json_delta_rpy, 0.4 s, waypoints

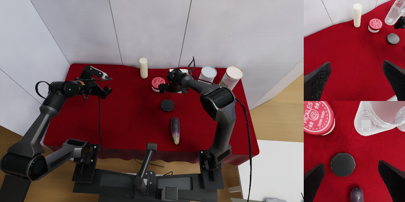R 363 -126 125, 27 -6 -96, 1 -100 6, 98. L 263 230 300, 59 -29 -75, -45 -90 0, 100. Camera -195 -33 976, 50 3 -87, 5 -100 0

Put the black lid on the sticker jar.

{"right": {"position": {"x": -38.3, "y": 24.4, "z": -71.8}, "rotation": {"roll": 4.0, "pitch": 1.4, "yaw": -4.1}, "grip": 1.00}, "left": {"position": {"x": 0.2, "y": 0.0, "z": 0.3}, "rotation": {"roll": -0.2, "pitch": -0.3, "yaw": 0.2}}}
